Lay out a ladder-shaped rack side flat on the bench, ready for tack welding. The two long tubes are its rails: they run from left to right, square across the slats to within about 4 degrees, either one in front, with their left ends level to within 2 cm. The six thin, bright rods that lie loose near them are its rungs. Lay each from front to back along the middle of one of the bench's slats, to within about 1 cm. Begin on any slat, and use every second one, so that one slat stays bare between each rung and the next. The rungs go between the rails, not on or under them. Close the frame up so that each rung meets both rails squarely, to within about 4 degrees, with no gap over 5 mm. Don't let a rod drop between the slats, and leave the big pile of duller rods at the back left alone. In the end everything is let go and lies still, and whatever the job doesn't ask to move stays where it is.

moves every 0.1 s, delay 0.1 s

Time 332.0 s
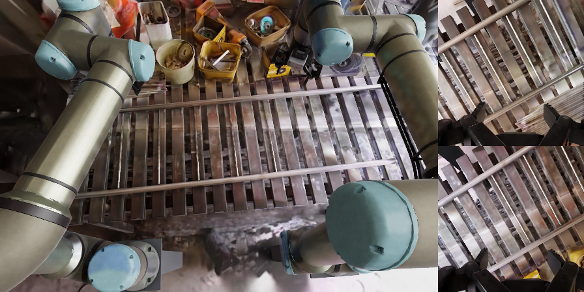C567 R556671383500600500409500540088 L423671374500600499408500540087

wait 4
L496504498
L485515490500497500500
L469531478500493500500
L454546464500489500500
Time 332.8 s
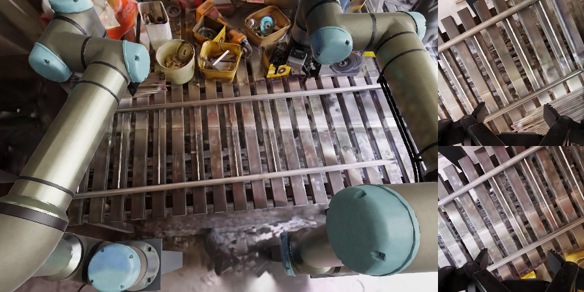C567 R555670382500600500408500539088 L420673371500600500407500537087

L445557451500486500500
L441565438500485500500
L443570426500483500500
L448571418500483500500
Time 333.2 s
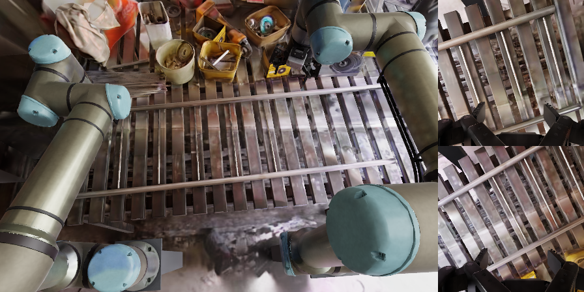C567 R555670382500600500408500539088 L400694353500600499402500521087

L456568414500484500500
L465561417500485500500
L475552425501487500500
L484540440501490500500
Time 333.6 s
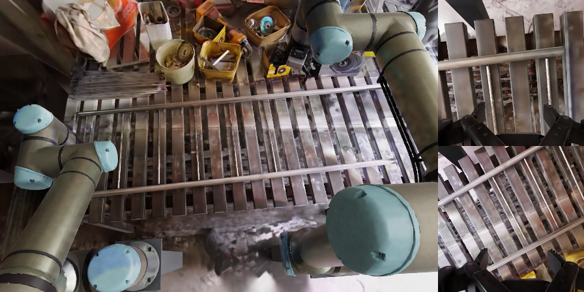C567 R555670382500600500408500539088 L385718323500600499400500501087

L492525461500494500500
L497511483
L499502496
hold
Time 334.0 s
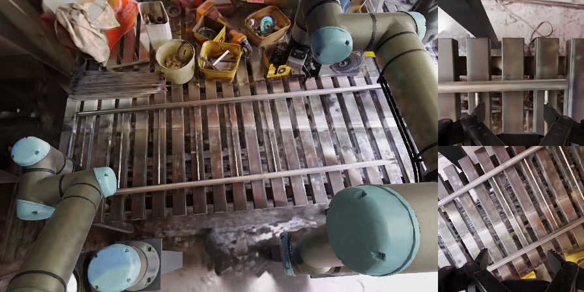C567 R555670382500600500408500539088 L382726310500600500400500494087

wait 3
R501503498
R501511493500498500500
R502523485500495500500
R502535476500491500500
R503545467500489500500
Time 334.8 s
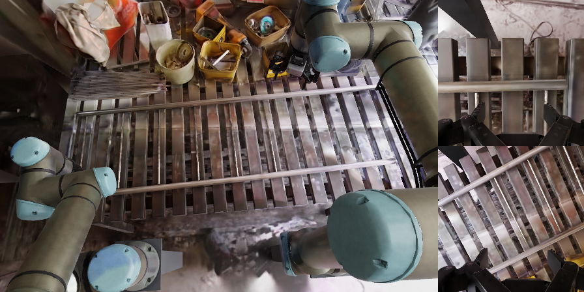C567 R556675379500600500406500535088 L382726310500600500400500493087

R504553460500488500500
R504558453500487500500
R504561447500486500500
R504561442501486500500
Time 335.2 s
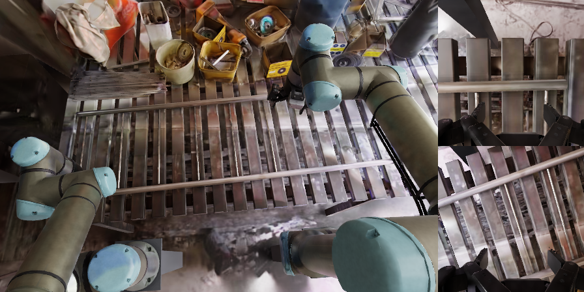C567 R557694364500600499402500520088 L382726310500600500400500493087

R505560440501486500500
R505555441500487500500
R504549445500488500500
R503541452500490500500
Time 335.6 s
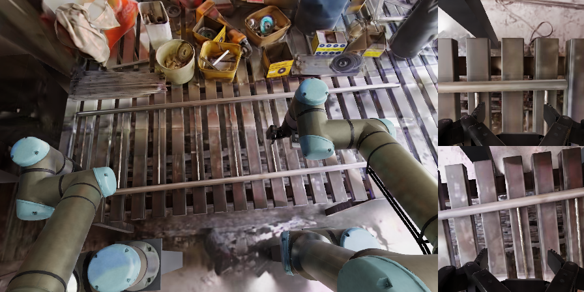C567 R558716342500600500400500503088 L382726310500600500400500493087

R502531462500492500500
R501519477500495500500
R501508490
R500502498
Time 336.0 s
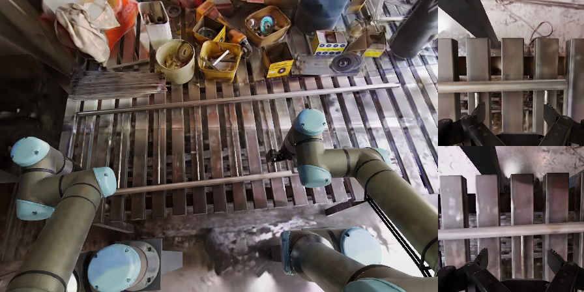C567 R558726329500600499400500493088 L382726310500600500400500493087

hold
hold
hold
R501503496500501500466 L501503495500500500466
R501505490500501500466 L501506490500500500466
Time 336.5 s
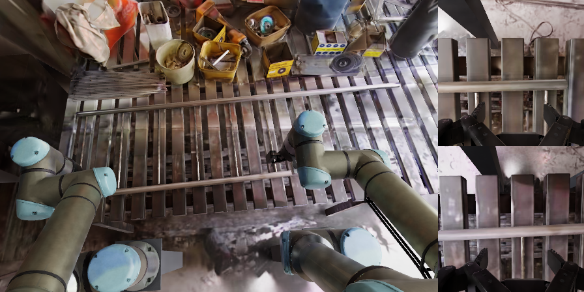C567 R558726329500600500400500493087 L382726310500600500400500493086

R501508486500500500467 L501509485500500500467
R501508486500500500483 L501508485501500500483
R501509487500500500460 L501509485501500500460
R502509487500500500460 L501509486500500500460
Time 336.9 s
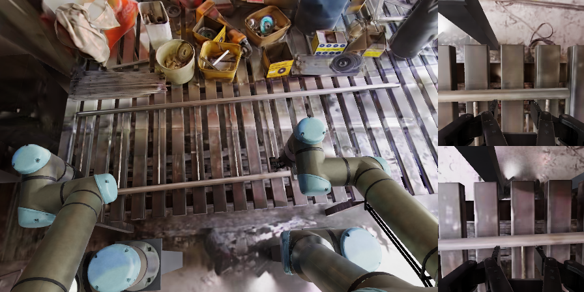C567 R559729324500600500400500494053 L382729305500600500400500493052

R502509487500500500460 L501510486500500500460
R501509486500500500464 L502510486500500500464
R501509487500500500479 L501510486500500500479
R501510487501500500488 L501510486500500500488
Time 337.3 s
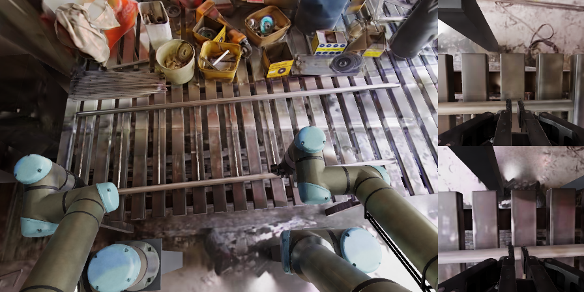C567 R559732319500600499400500494008 L382732300500600500400500493005

R501507490 L501507490
R500510494 L501510494
R500512499 L500513498
R500517499 L500517498
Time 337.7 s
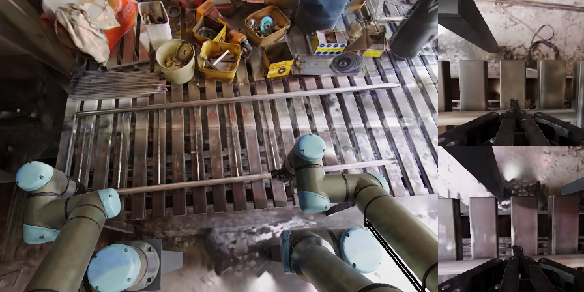C567 R559735316500600500400500494001 L383735297500600500400500493000

R501517499 L500517498
R500512501 L501512501
R500507503 L500508503
R500502505 L500502504
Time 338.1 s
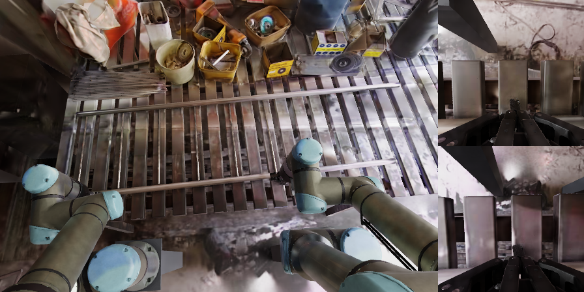C567 R559741316500600500400500494001 L383741297500600500400500493000

R500500506 L500501505
R500499506 L500500505
R500499505 L500500505
R500500503 L500500504
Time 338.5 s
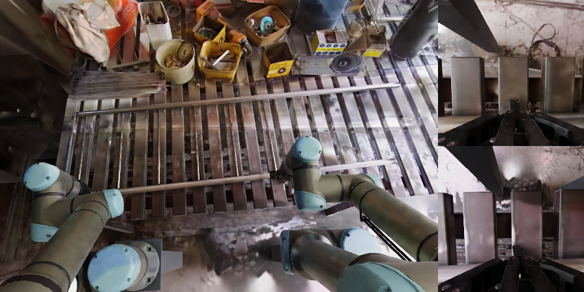C567 R559741318500600500400500494001 L382741299500600500400500493000

R500500504 L500500504
R500500503 L500500502
hold
R500497499 L501497498
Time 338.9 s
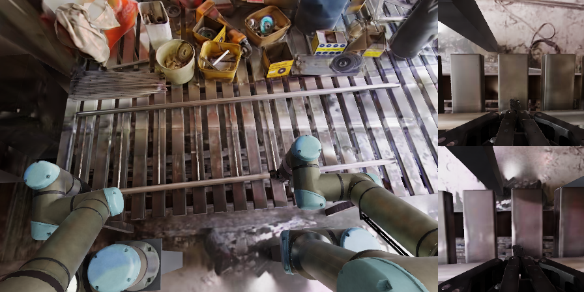C567 R559741318500600500400500494001 L382741300500600500400500493000

R500495497 L501496497
R500480496 L501480496
R500467497 L501468497
R492453512500500500514 L503453514500500500514
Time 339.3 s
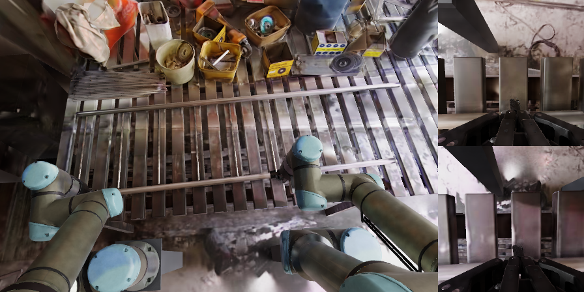C567 R559737317500600500400500494001 L383737298500600500400500493000

R484452524500500500508 L505452528500500500508
R474454538500500500518 L508454544500500500518
R472459541500500500505 L509458548501500500506
R470462544499500500520 L510462552500500500520
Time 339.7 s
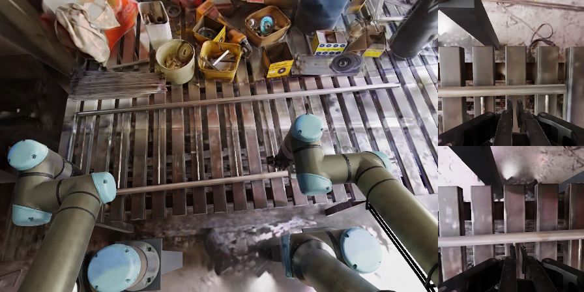C567 R553720326500600500400500494013 L384721309500600500400500493013

R471462544500500500512 L510462552500500500510
R470462544500500500521 L510462552500500500520
R470462544500500500511 L510462552500500500511
R470462544499500500521 L510462552500500500521
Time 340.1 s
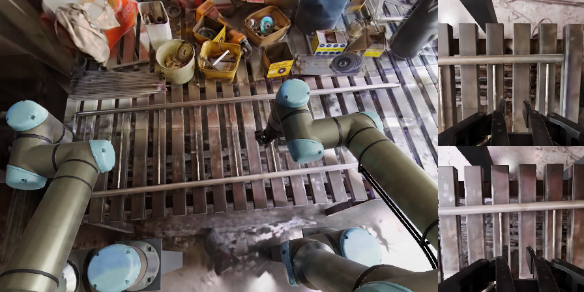C567 R543707342500600500400500493035 L388707328500600500400500493033

R470462544500500500511 L510462552500500500511
R470462544500500500520 L510462552500500500521
R470462544500500500511 L510462552500500500511
R470462544499500500521 L510462552500500500521
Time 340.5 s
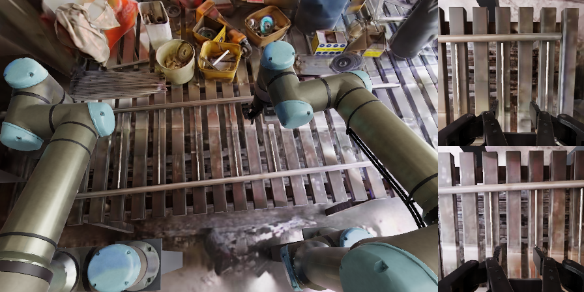C567 R532693359500600500400500493055 L392693346500600500400500493055

R470462544500500500512 L510462552500500500510
R470462544500500500520 L510462552499500500520
R470462544500500500510 L510462552499500500511
R474468538500500500516 L509468544500500500517
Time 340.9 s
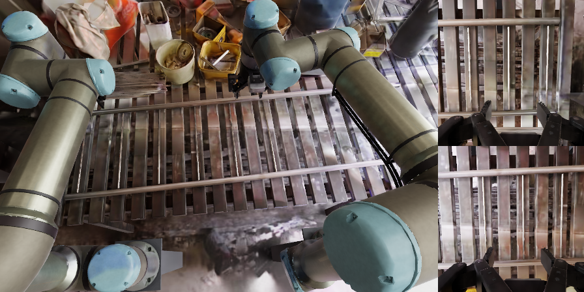C567 R521678375500600500400500493077 L395679365500600500400500493075

R478474531500500500507 L507474536500500500507
R488487516500500500507 L504486519500500500506
R495495507 L502494509
hold
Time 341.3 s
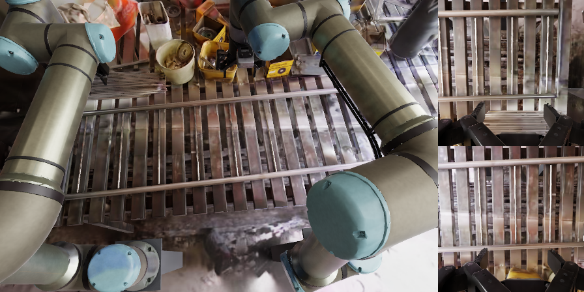C567 R515670384500600500400500493088 L397670377500600500400500493087

hold
hold
L503502498500502500500
L508506493500506500500
L515513484500513500500
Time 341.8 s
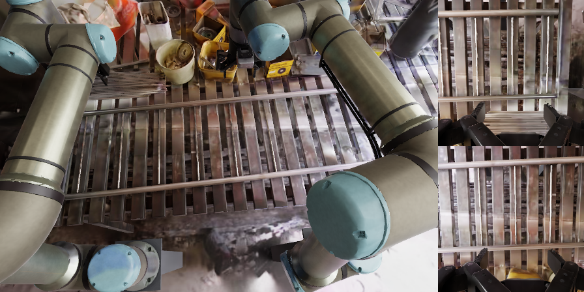C567 R515670384500600500400500493088 L398671376500600500400500494087

L522520474500520500500
L527527465500526500500
L531534458500531500500
L532540450501534500500
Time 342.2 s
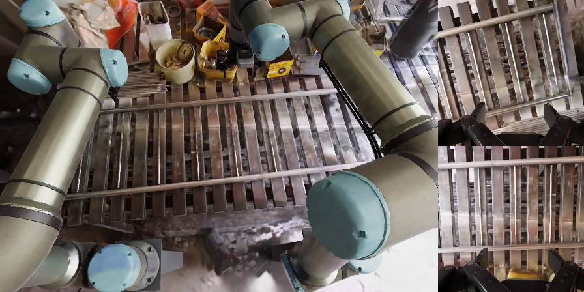C567 R515670384500600500400500493088 L406678367500600499402500520087

L531545444501537500500
L528549439501539500500
L524552436500540500500
L519554434500540500500
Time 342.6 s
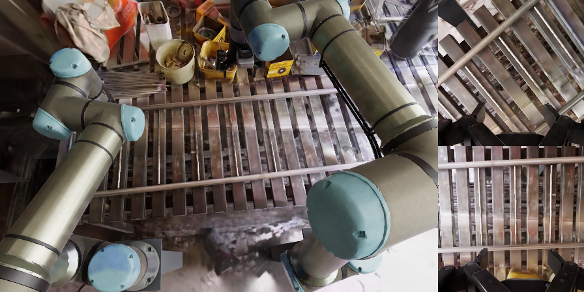C567 R515670384500600500400500493088 L416695346500600500421500562087

L514554435500539500500
L510553438500537500500
L506550443500534500500
L502545450500530500500
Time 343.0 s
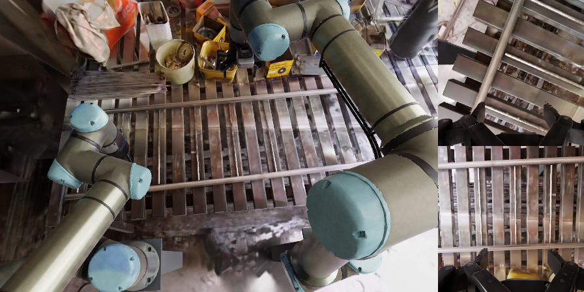C567 R515670384500600500400500493088 L421715323500600500459500591087

L500537459500525500500
L499528470500518500500
L499517481500511500500
L499508492500505500500
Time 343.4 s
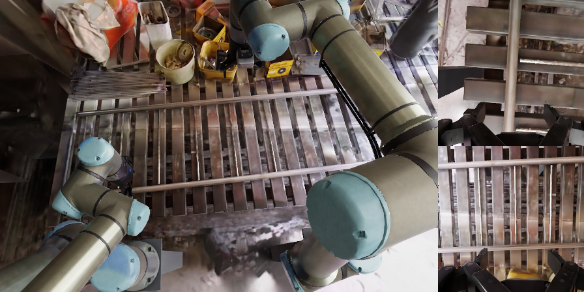C567 R515670384500600500400500493088 L421727309500600499487501599087

L500502498
hold
hold
hold
L499506501500500500460
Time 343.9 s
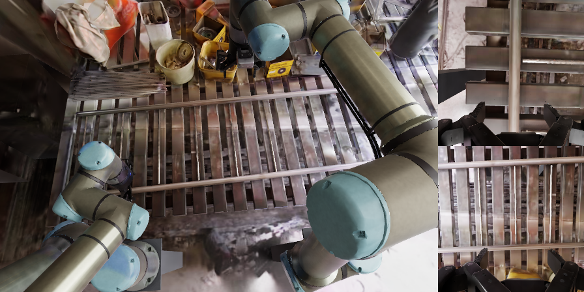C567 R515670384500600500400500493088 L421729308500600500490500599087

L499512501500500500460
L499516501500500500460
L500514501500500500469
L500511501500500500485
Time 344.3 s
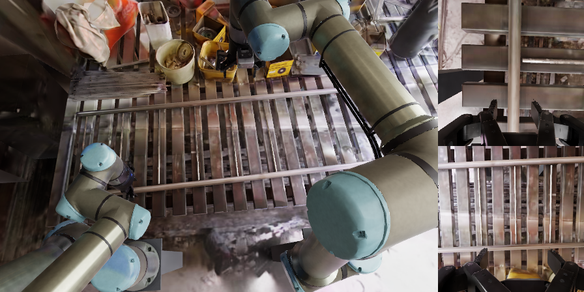C567 R515670384500600500400500493088 L421732308500600500490500599050

L499510501500500500493
L499509500
L499509500
L500508500
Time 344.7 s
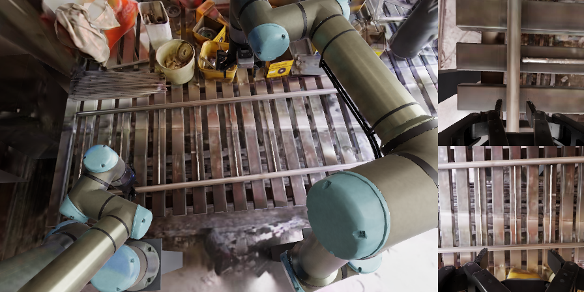C567 R515670384500600500400500493088 L421736308500600500490500599039

L500508500
L500507500
L500506500
L500506500
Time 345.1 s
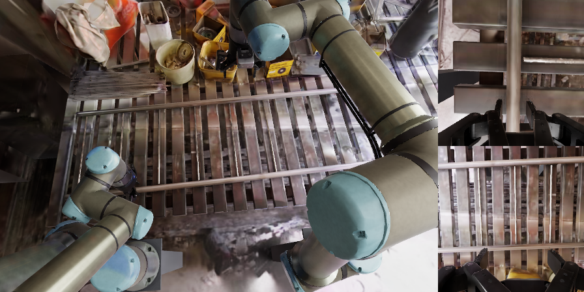C567 R515670384500600500400500493088 L421739308500600500490500599039

L500505499
L500504499
L500502501
L500502503
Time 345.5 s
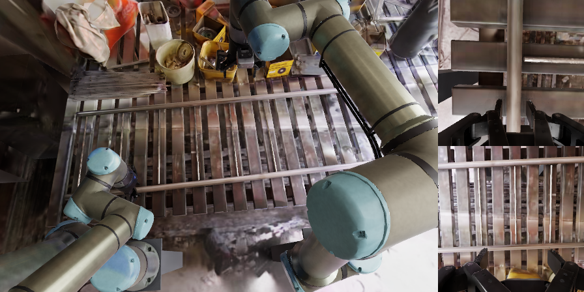C567 R515670384500600500400500493088 L421740308500600500490500599039

L499502503
L500501504
L500500503
L500499503
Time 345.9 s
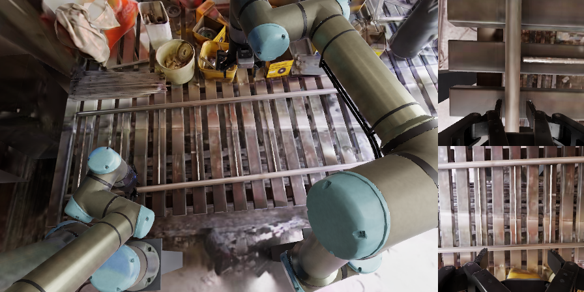C567 R515670384500600500400500493088 L421741309500600500490500599039

L500499503
L499500504
L500500504
L500499503
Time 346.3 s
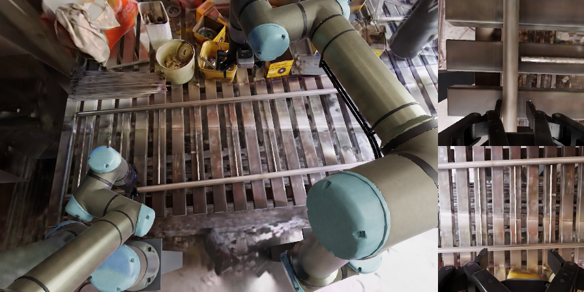C567 R515670384500600500400500493088 L421741310500600499490500599039

L500499503
L500499503
L500499504
L500499504
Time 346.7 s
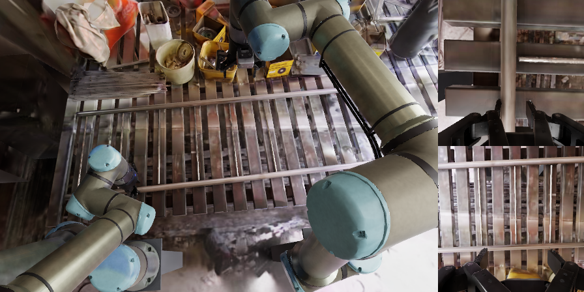C567 R515670384500600500400500493088 L421741311500600500490500599039

L499500504
L500500503
L500499502
hold
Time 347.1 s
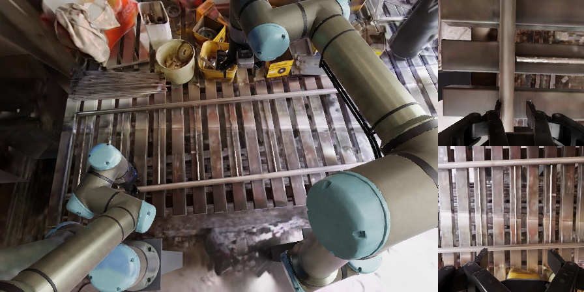C567 R515670384500600500400500493088 L420741311500600499490501599039

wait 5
L500499498
L500497496
L500481495
L500466496
L500449509500500500507
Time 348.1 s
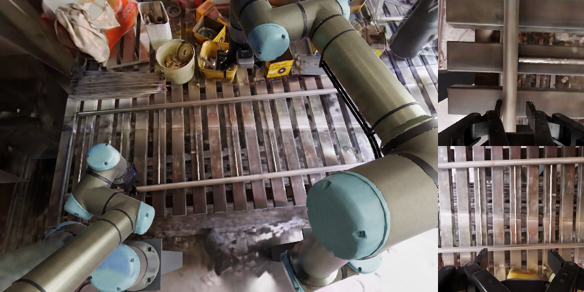C567 R515670384500600500400500493088 L420737310500600499490501599039

L499444520500500500507
L497442532500500500515
L496444536501500500509
L495446539500500500517
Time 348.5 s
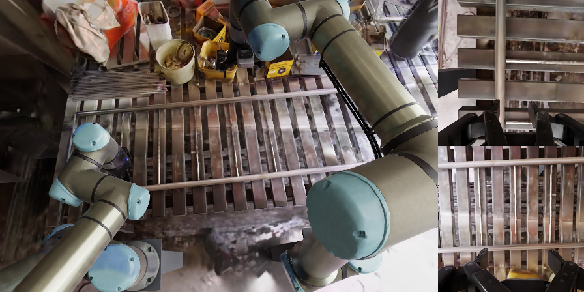C567 R515670384500600500400500493088 L420717318500600500490500599050

L495446538500500500510
L495446538499500500518
L496446538500500500510
L496446539500500500518
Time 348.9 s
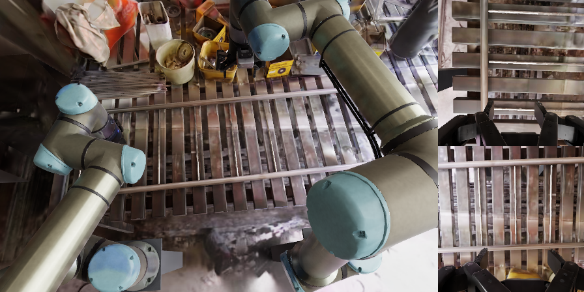C567 R515670384500600500400500493088 L418697332500600500490500599068

L496446538500500500509
L496453533500500500514
L497461528500500500506
L498479516500500500506
